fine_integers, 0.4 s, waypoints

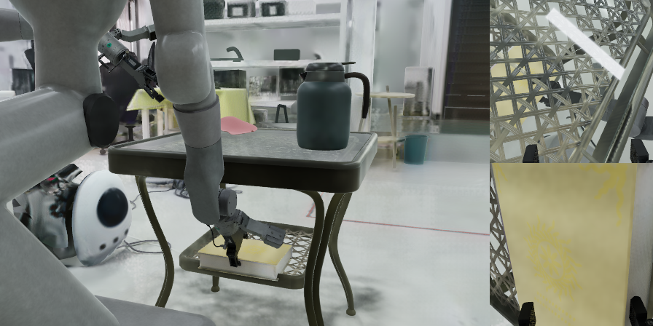R 346 -223 66, 72 2 -70, -70 3 -72, 70. L 340 3 483, 7 -76 -64, -72 -48 49, 70. Camera -695 -595 500, 93 32 -18, 33 -95 0
34631,-22307,6574,-17260,17595,-7122,7040,34019,310,48287,21447,-8826,5019,7040

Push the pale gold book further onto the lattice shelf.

37350,-22410,6899,-17113,17521,-7214,7040,34014,297,48298,21448,-8823,5022,7035
